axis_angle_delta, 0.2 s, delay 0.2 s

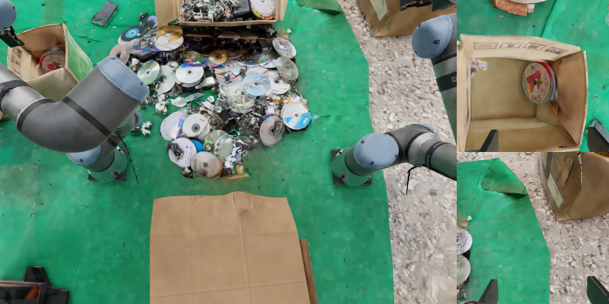R 370 -543 437, 48 -1 -88, -2 -100 0, 88. L 345 689 345, 20 15 -97, 91 34 24, 88. Camera -300 -13 1125, 30 1 -95, 2 -100 -1

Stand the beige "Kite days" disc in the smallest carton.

done
